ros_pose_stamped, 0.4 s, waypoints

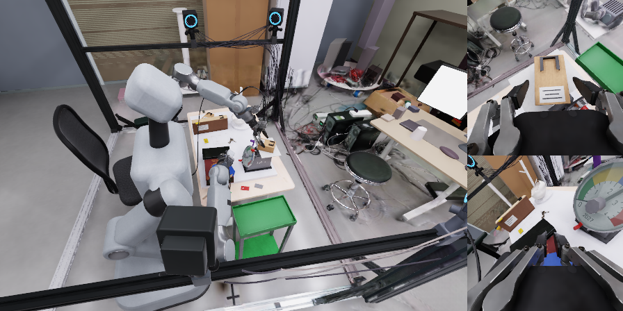R 314 262 136, 32 82 -47, 72 -53 -45, 17. L 552 252 202, 50 -32 -81, -54 -84 0, 84. Camera 126 -650 1070, 17 68 -71, 97 -23 1
right_pose: {position: {x: 0.3138, y: 0.2622, z: 0.1360}, orientation: {x: -0.809, y: -0.283, z: -0.332, w: 0.393}}
right_gripper: {position: 0.0170}
left_pose: {position: {x: 0.5521, y: 0.2519, z: 0.2021}, orientation: {x: 0.912, y: -0.268, z: 0.298, w: 0.086}}
left_gripper: {position: 0.0837}

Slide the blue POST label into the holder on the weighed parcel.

right_pose: {position: {x: 0.3137, y: 0.2622, z: 0.1361}, orientation: {x: -0.809, y: -0.284, z: -0.333, w: 0.393}}
right_gripper: {position: 0.0176}
left_pose: {position: {x: 0.5396, y: 0.2596, z: 0.2628}, orientation: {x: 0.911, y: -0.268, z: 0.302, w: 0.086}}
left_gripper: {position: 0.0842}
